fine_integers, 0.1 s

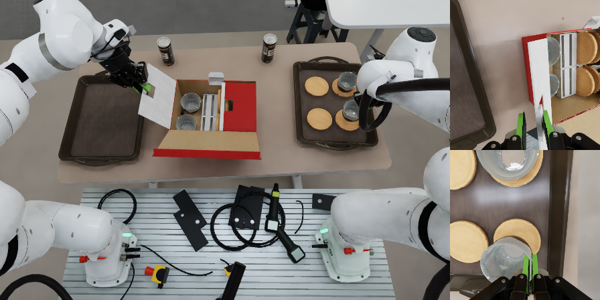R 387 -515 87, -1 0 -100, -10 -99 0, 6. L 418 238 220, -10 -39 -92, -7 -92 39, 25. Camera -151 -9 959, 42 0 -91, -4 -100 -1
38738,-51525,8711,31341,-1576,-154,571,41828,23800,22028,27361,-1186,-1132,2532

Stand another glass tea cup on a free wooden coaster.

38824,-52101,8148,31327,-1560,-88,47,41819,23807,22030,27354,-1195,-1126,2528
